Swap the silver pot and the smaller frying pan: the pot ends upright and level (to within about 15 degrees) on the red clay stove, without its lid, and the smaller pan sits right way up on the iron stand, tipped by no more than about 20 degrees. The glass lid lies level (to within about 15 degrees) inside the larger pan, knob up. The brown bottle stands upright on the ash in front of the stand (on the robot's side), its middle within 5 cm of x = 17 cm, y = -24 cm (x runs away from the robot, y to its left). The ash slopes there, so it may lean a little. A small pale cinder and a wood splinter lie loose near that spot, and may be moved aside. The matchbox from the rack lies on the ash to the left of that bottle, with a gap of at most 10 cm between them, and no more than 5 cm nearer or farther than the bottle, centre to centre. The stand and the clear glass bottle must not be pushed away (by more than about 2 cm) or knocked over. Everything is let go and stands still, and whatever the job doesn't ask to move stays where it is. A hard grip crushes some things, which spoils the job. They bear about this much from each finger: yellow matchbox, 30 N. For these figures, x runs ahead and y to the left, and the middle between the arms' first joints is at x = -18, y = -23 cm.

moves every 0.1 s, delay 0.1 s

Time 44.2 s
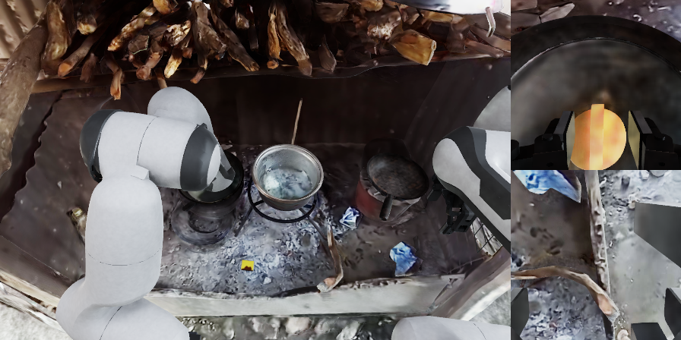C550 R607654343499600495492495400085e586584227 L458719439522577560594501465047e457589335

R522479481 L524466447497513500518
R522478480 L529467446496514500506
R521478480 L531468446496514500500
R518482484 L524475453497511500500
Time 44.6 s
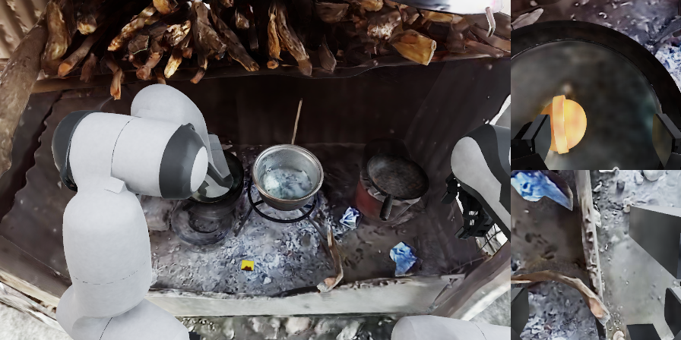C550 R611649338499600496492495400085e585587224 L466712429529578555588501452064e454582326

R518482483 L524475454497511500500
R518482482 L524475453497512501500
R520480480 L527474451496513501500
R518483484 L521477457497511501500
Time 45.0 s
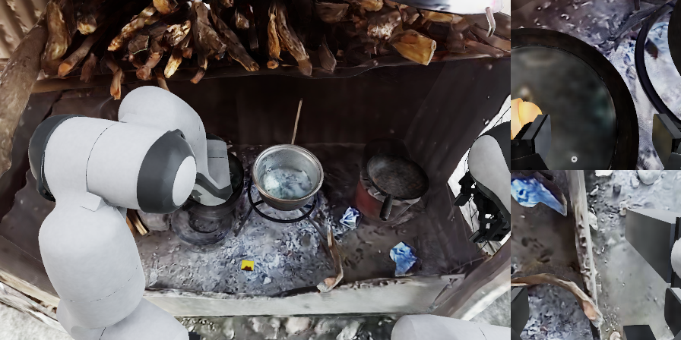C550 R614645333499600496492495400085e585589221 L474706421535579550581501442064e452577318

R514487489 L523477457497510501500
R510492493 L525477457497511502500
R508495495 L530477456497512502500
R507496496 L524480461498509502500
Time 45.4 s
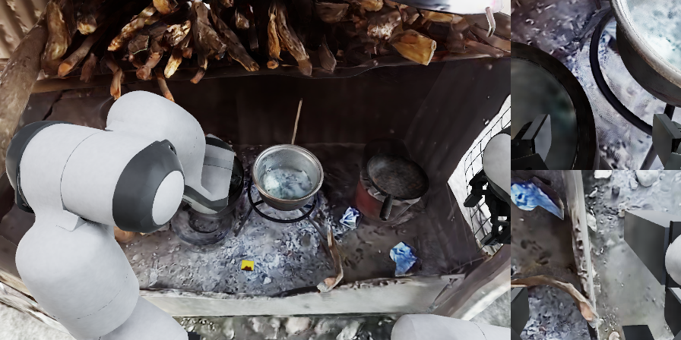C550 R616643331499600496492496400085e584591219 L483701414540581544574500433064e450574310

R506496496 L526482463498508502500
R504496497 L528484464498508503500
R502498498 L533484464498509503500
R501499499 L526487468498507503500
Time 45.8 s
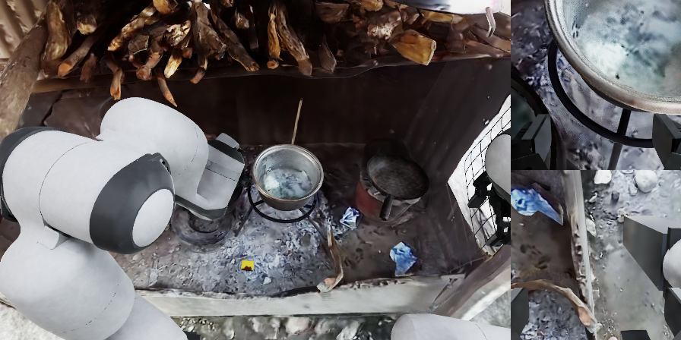C550 R618642331501600497493497400085e583591219 L493696407543582538568499427064e449572305

L527488471498506503500
L529489473498506504500
L534489474499506504500
L526491477499504503500
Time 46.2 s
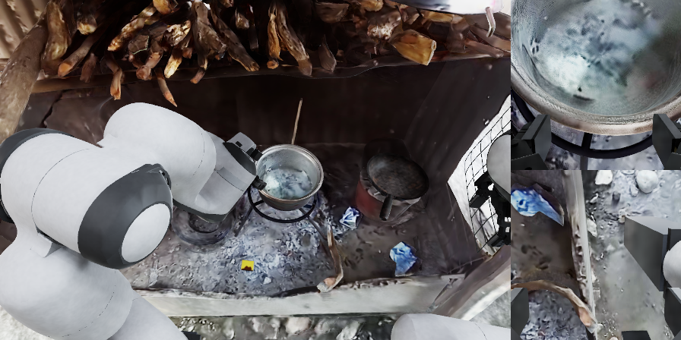C550 R618641330501600497493497400085e583591218 L505694403543584533563498422064e450572303

L529492480500504503500
L531493484499503504500
L537494487499503504500
L530495490500502503500
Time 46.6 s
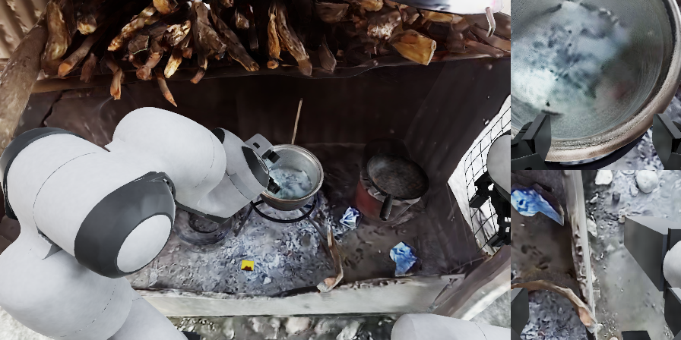C550 R618641330501600497493497400085e583591218 L515692399543585530559498419064e451572302

L532499493500502503500
L535503495499502504500
L541505497499502504500
L534506498499501504500
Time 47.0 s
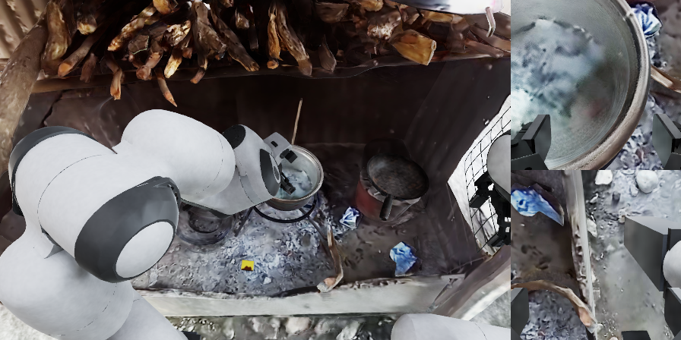C550 R618641330501600497493497400085e583591218 L526690396542587528557499418064e454572302

L536507498499501503500
L538507499499501504500
L543506498499502504500
L536505499499501503500
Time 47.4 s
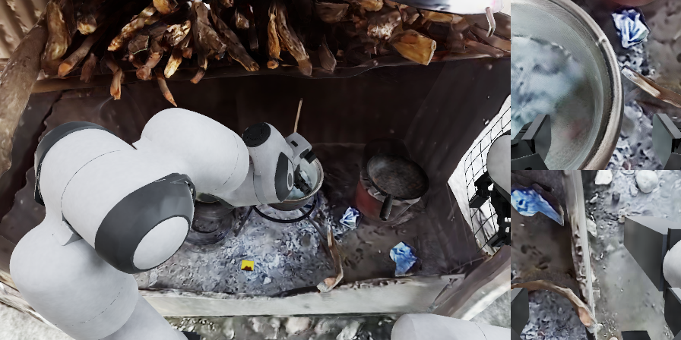C550 R618642330501600497493497400085e583591218 L538691396540588526555499417064e458574306

L537506499
L537507499499501503500
L541507499498501503500
L533506499498500503500
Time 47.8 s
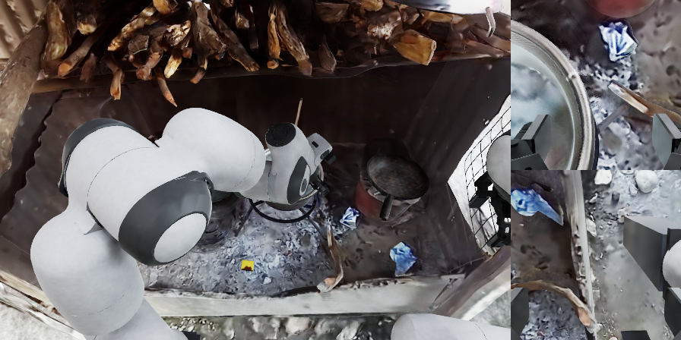C550 R618642330501600497493497400085e583591218 L550692395539589525554500416064e463577309

L535507499498499503500
L537508499498498503500
L542509498498497503500
L534508499499498503500
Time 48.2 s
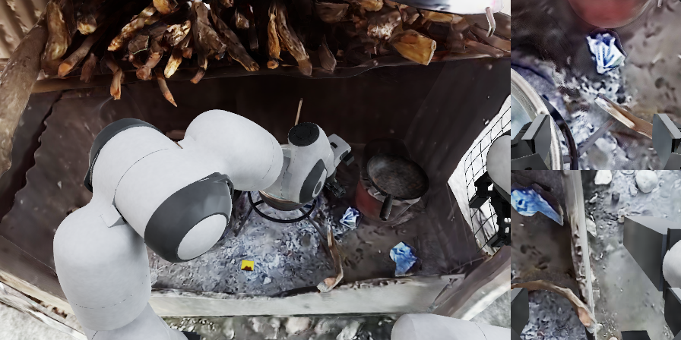C550 R618642330501600497493497400085e583591218 L562693394537590524556499417064e470580311

L536510499499496503500
L537511500499494503500
L541512500499492503500
L534510501500494502500
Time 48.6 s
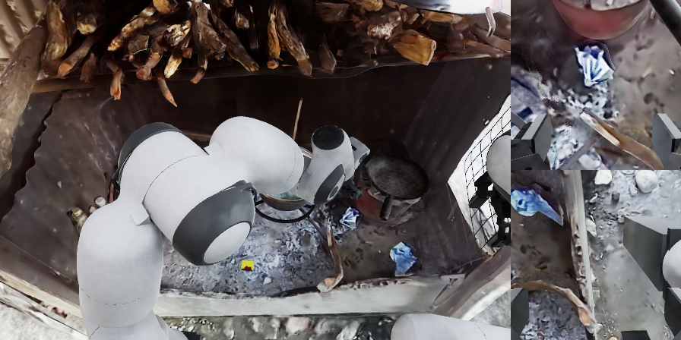C550 R618642330501600497493497400085e583591218 L574695393535590525560499420064e477584312

L535513501500492502500e527519504
L535515502500490502500e529521503
L538517502500487502500
L531514503501489501500
